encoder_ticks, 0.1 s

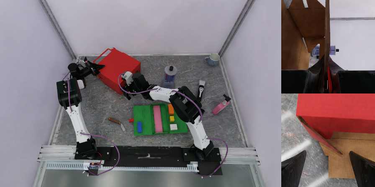R joints 44 126 84 9 -10 -6, 397 120 56, 47 70 -54, 83 -56 -1, 85. L joints 17 138 83 55 66 -89, 544 293 126, 65 -76 -1, -1 -2 100, 2. Camera -153 -5 970, 50 4 -87, 2 -100 -4
2546,3484,3004,2150,1937,1980,85,2242,3620,2993,2673,2799,1040,2

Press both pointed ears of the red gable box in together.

2550,3514,3040,2182,1938,1986,86,2242,3620,2993,2673,2799,1041,0
